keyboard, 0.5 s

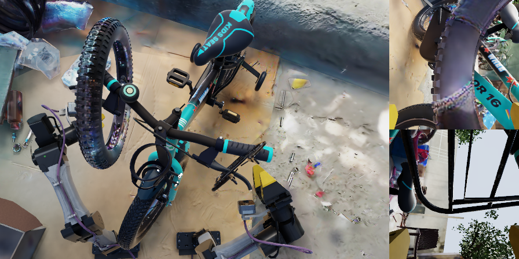R 258 682 83, -52 -20 83, -15 -93 -32, 80. L -210 922 281, 81 17 56, 20 -98 0, 92. Camera 1309, 12 95 27, 99 -13 0

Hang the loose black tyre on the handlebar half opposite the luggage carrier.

L> a15 r4 s3 q1
